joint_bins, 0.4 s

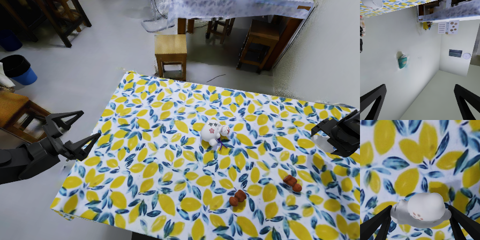R joints -34 60 62 -74 -121 -56 27, 461 -518 79, 5 -12 -99, -84 -54 3, 80. L joints 54 -72 -116 97 -123 -1 -53, 449 300 234, 70 -72 -4, 72 69 4, 99. Torso joints 20. Base. Camera 219 24 646, 52 1 -86, 1 -100 0

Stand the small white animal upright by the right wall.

187 133 58 114 128 112 61 187 128 128 128 128 128 128 128 254 128 128 128 128
